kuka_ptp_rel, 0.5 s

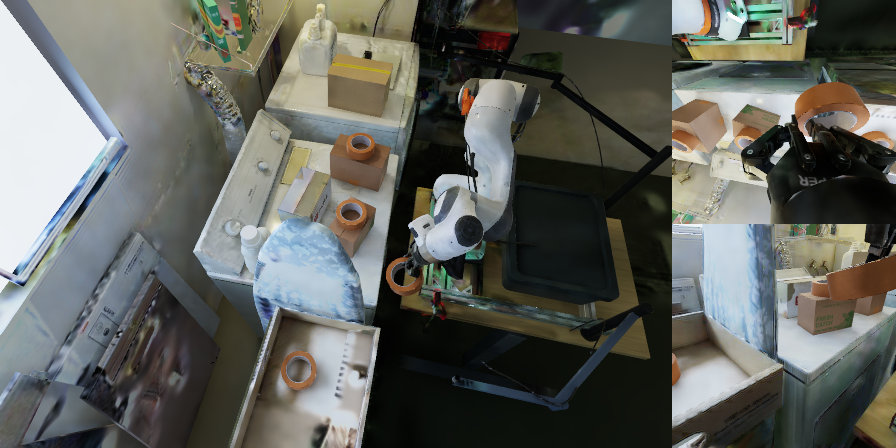R joints 90 -34 -14 -140 -27 98 84, 183 314 241, 28 -17 -95, 2 99 -17, 21. Camera 277 834 1257, 13 -50 -85, -97 -24 -1

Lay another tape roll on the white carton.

PTP_REL {A1 -10.29, A2 -6.33, A3 -9.49, A4 -3.00, A5 -13.49, A6 3.70, A7 -5.14}
GRIP(0.4)
